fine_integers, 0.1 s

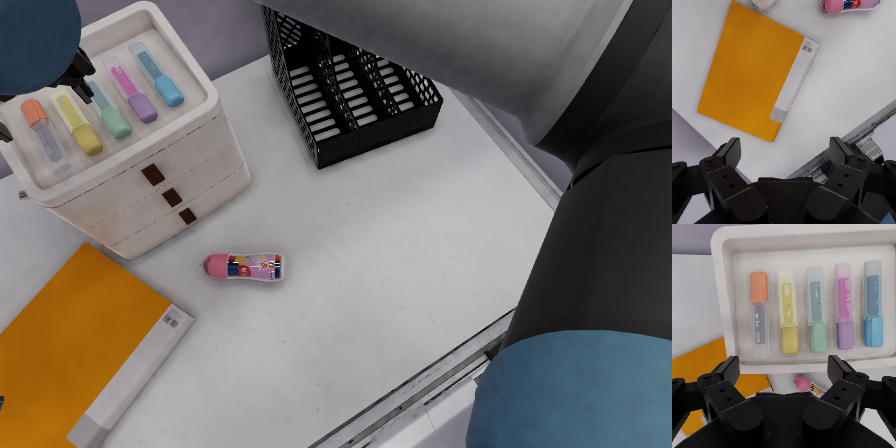R 565 126 341, 17 1 -99, 2 -100 0, 85. L 330 307 324, -2 1 -100, -65 -76 0, 85. Camera 152 7 744, 30 -20 -93, -53 -85 1
56459,12574,34058,-31258,-372,-2656,8452,32996,30739,32434,-29439,10822,333,8494

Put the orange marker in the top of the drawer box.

56351,12487,34818,-31216,-378,-2772,8460,32994,30740,32429,-29439,10822,334,8491
